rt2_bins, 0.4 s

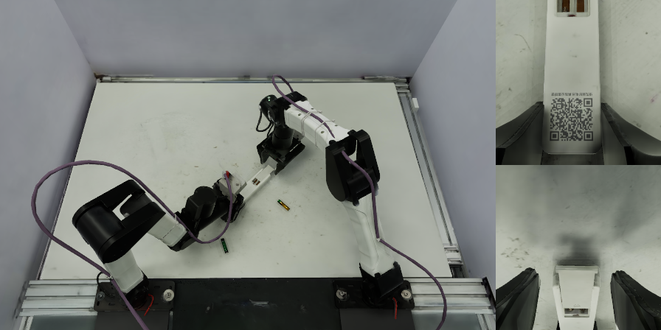R 378 -59 35, 0 1 -100, -70 -72 0, 46. L 269 45 19, 66 -63 -41, -69 -72 -1, 36. Camera -159 13 945, 51 0 -86, -1 -100 -1

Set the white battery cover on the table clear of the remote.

0 128 128 128 128 128 128 124 128 128 128 128 128 128 255
